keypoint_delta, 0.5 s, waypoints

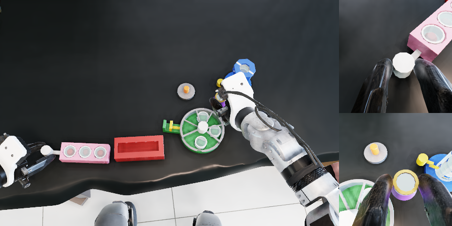R 118 653 278, -32 65 69, 91 0 43, 25. L -282 687 161, 53 64 56, 69 5 -72, 22. Camera 723, 0 94 35, 100 0 0

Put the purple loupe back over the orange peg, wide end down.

R443512510524498514478498491 L500501499486498516517500485
